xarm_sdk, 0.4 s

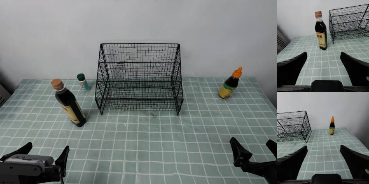R 183 -298 146, 96 -2 -29, -4 -100 -7, 100. L 173 293 145, 94 -1 -35, -6 -99 -14, 100. Camera 10 23 553, 69 1 -73, 0 -100 -2
right.set_servo_cartesian([182.6, -298.4, 145.7, -167.1, -72.7, -14.9])
right.set_gripper_position(850)
left.set_servo_cartesian([173.2, 292.7, 145.0, -158.9, -67.9, -22.9])
left.set_gripper_position(850)

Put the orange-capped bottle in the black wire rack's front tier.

right.set_servo_cartesian([196.2, -303.7, 152.6, -171.5, -67.3, -12.0])
right.set_gripper_position(774)
